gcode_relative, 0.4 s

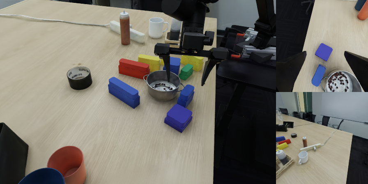R 560 124 145, 38 46 -80, 77 -64 -1, 86. Camera 869 414 458, -36 -66 -66, -88 48 0

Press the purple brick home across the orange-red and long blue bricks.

G91 G1 X2.7 Y3.6 Z-19.1 A-0.6 B0.5 C1.5 S86.0
